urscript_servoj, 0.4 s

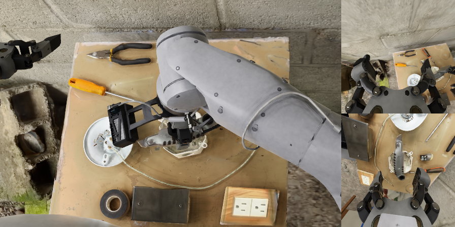R joints -35 -66 19 -91 -40 -45 77, 344 -10 108, -7 24 -97, 95 30 0, 85. L joints 90 -84 -92 -128 78 -6 -63, 456 236 267, 82 -13 -56, -15 -99 0, 121. Camera 106 -192 956, 29 22 -93, 9 -98 -20
servoj([-0.6092, -1.1558, 0.3295, -1.5943, -0.6926, -0.7840, 1.3420]) # right
rq_move(75) # right
servoj([1.5646, -1.4745, -1.6127, -2.2268, 1.3673, -0.1078, -1.0969]) # left
rq_move(0) # left

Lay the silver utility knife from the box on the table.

servoj([-0.5876, -1.1474, 0.3070, -1.5954, -0.6876, -0.7738, 1.3314]) # right
